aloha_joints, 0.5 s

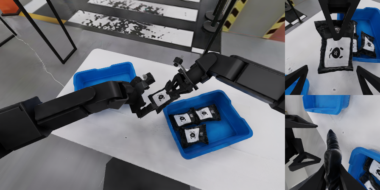R joints -44 41 66 -96 -110 -14 64, 469 -84 175, -26 71 -65, 23 -61 -76, 18. L joints 33 -35 -68 109 43 -5 -38, 452 -9 169, 27 -74 -62, -94 -34 0, 90. Torso joints 41. Base. Camera 217 24 600, 50 0 -87, 0 -100 0
[0.580, -0.604, -1.182, 1.903, 0.753, -0.092, -0.669, 0.90, -0.766, 0.712, 1.147, -1.676, -1.914, -0.249, 1.118, 0.18, 0.041, 0.000, 0.000, 0.000]

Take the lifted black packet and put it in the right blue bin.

[0.580, -0.641, -1.169, 1.945, 0.772, -0.093, -0.679, 0.92, -0.710, 0.852, 1.100, -1.728, -1.888, -0.202, 1.153, 0.10, 0.041, 0.000, 0.000, 0.000]
